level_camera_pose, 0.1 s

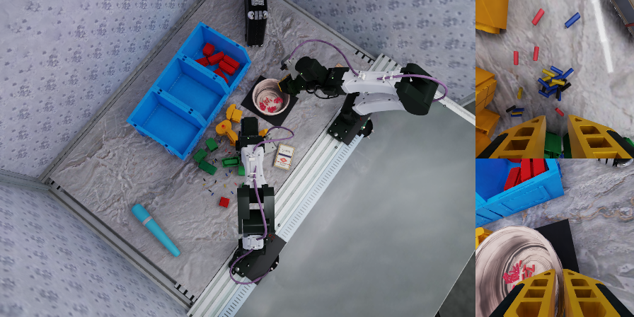R 169 1225 529, -65 72 26, 63 30 71, 6. L 47 1262 254, 1 100 4, 51 3 -86, 21. Camera 1290, 1 98 20, 100 -1 0
R542806382435572526563530571006 L512816313501600504551503414021

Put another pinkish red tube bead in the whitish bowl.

R542806382435572526563530571002 L512816313501600504552503415022
